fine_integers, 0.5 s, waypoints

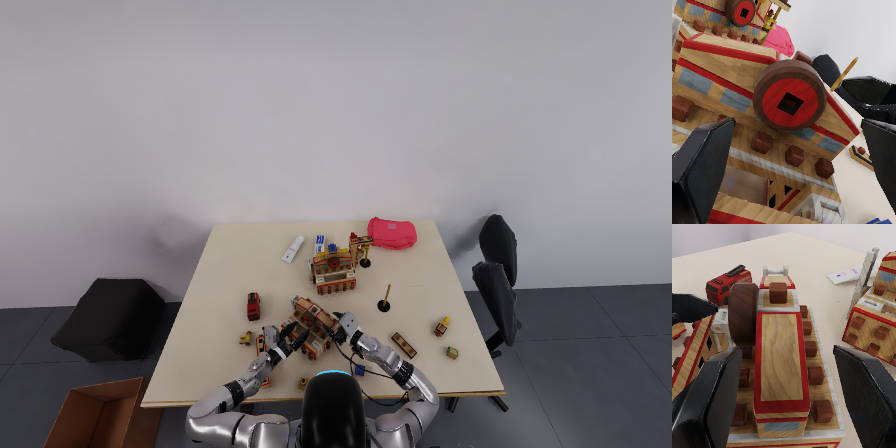R 322 14 148, 60 77 -21, 79 -61 1, 50. L 300 113 132, 77 -63 0, -55 -67 51, 72. Camera -61 -8 1004, 70 1 -72, 2 -100 1
32169,1355,14834,-18756,-9301,-15235,5024,30048,11250,13156,17764,-1361,14656,7161

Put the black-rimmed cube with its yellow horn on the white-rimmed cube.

29678,-4594,13903,-20534,-7382,-15993,5154,30254,11512,13078,17926,-1321,14721,7206
